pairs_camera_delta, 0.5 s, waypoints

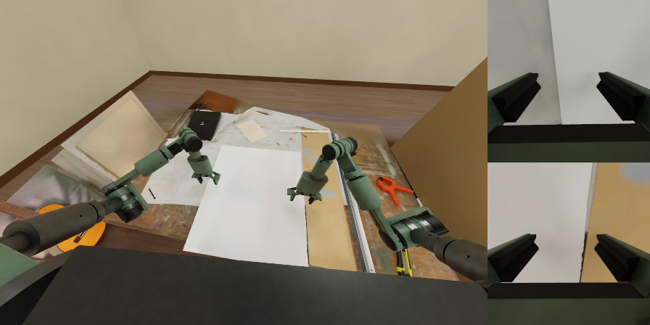R 273 185 799, -5 67 74, 99 16 -7, 75. L -187 110 900, 13 67 73, 97 6 -22, 75. Base. Head 5 50. Camera 778, -3 -65 -76

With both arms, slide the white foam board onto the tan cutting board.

R: position x=-21 y=+108 z=-90 rotation rx=-3.0 ry=-4.7 rz=+2.6 | L: position x=-4 y=-26 z=+10 rotation rx=+0.4 ry=+0.9 rz=+1.2 | base forward=+0 left=+0 turn_left=-0.1 | head pan=-0.1 tilt=-0.1
